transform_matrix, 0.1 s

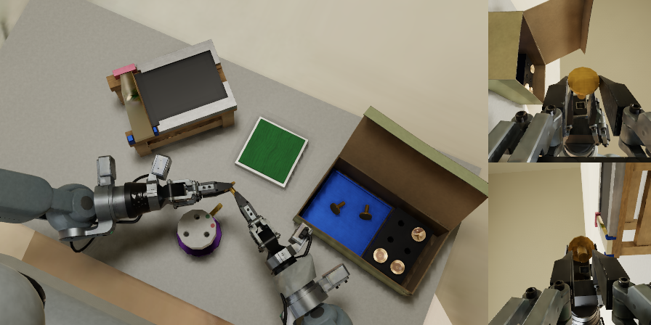R 337 -79 218, 53 85 0, 0 0 -100, 19. L 346 -50 218, 53 -85 0, -1 0 100, 27. Camera 140 -180 1380, 22 10 -97, 41 -91 0
right matrix: 0.849 0.002 0.529 0.337 -0.529 0.004 0.849 -0.079 0.000 -1.000 0.005 0.218; gripper: 0.019
left matrix: 0.847 -0.006 0.531 0.346 0.531 -0.002 -0.847 -0.050 0.006 1.000 0.002 0.218; gripper: 0.027

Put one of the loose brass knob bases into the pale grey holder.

right matrix: 0.848 0.002 0.530 0.337 -0.530 0.003 0.848 -0.079 0.000 -1.000 0.003 0.218; gripper: 0.024
left matrix: 0.847 -0.009 0.531 0.346 0.531 -0.006 -0.848 -0.050 0.011 1.000 0.000 0.217; gripper: 0.000
